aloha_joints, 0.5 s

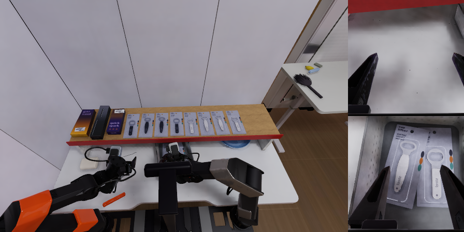R joints 66 105 -61 4 -42 38, 265 -16 87, 78 17 -60, 21 -98 -1, 59. L joints -52 68 -36 8 38 -27, 238 208 139, 81 -9 -58, -10 -99 0, 92. Camera -106 -14 840, 64 -2 -77, -5 -100 -1
[-0.909, 1.185, -0.635, 0.143, 0.661, -0.467, 0.99, 1.146, 1.839, -1.060, 0.068, -0.728, 0.665, 0.63]

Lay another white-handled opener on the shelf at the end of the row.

[-0.909, 1.185, -0.635, 0.143, 0.661, -0.467, 1.00, 1.073, 1.997, -1.051, -0.094, -0.572, 0.523, 0.42]
